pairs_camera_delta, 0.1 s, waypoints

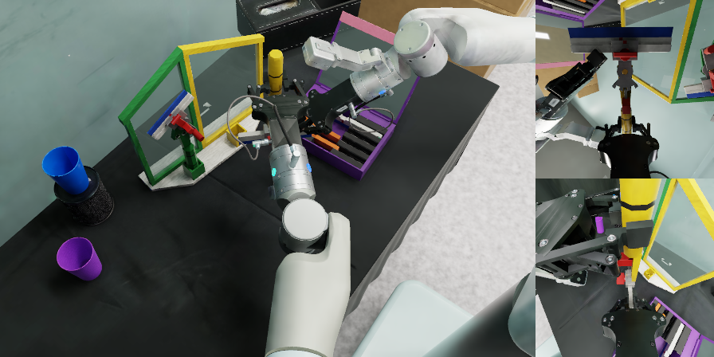R 54 -100 860, -76 42 49, -14 -85 51, 9. L 12 -159 742, -14 -89 43, -99 12 -8, 22. Camera 840, 0 -52 -86

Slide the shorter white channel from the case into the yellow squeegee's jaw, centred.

R: position x=-6 y=-1 z=-1 rotation rx=-0.1 ry=-0.6 rz=+0.4 grip=-9 | L: position x=+0 y=+0 z=+0 rotation rx=-0.3 ry=-0.2 rz=-0.1 grip=-22
